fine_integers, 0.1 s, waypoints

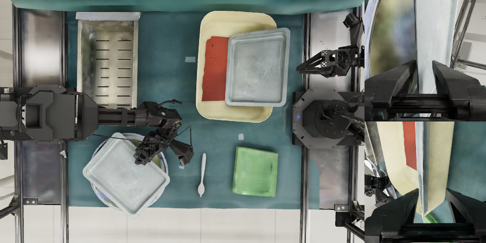R 159 -356 126, 3 79 -61, -2 -61 -79, 37. L -149 146 61, -70 54 -46, -35 30 89, 20. Camera 3 -3 859, -2 1 -100, 2 -100 -1
15923,-35562,12603,-22313,349,-276,3695,-14868,14555,6116,10123,-21220,-12720,1955

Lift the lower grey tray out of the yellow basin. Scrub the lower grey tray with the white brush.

15843,-35568,12578,-22306,400,-156,3814,-14744,14338,6765,10605,-22465,-11164,2690
